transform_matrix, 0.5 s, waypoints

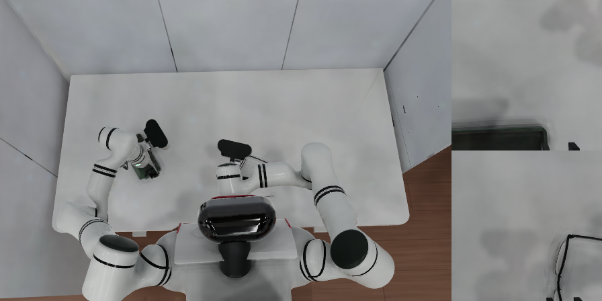R 289 -15 76, 27 -7 -96, -25 -97 0, 27. L 330 256 74, 6 -10 -99, -87 -48 0, 26. Camera -46 14 1291, 34 0 -94, -3 -100 -1
right matrix: 0.930 -0.246 0.275 0.289 -0.237 -0.969 -0.068 -0.015 0.283 -0.002 -0.959 0.076; gripper: 0.027
left matrix: 0.481 -0.875 0.058 0.330 -0.869 -0.485 -0.100 0.256 0.115 -0.002 -0.993 0.074; gripper: 0.026

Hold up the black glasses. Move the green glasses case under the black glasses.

right matrix: 0.930 -0.243 0.274 0.289 -0.234 -0.970 -0.066 -0.013 0.282 -0.003 -0.959 0.055; gripper: 0.026
left matrix: 0.501 -0.864 0.059 0.338 -0.858 -0.504 -0.101 0.258 0.117 0.000 -0.993 0.020
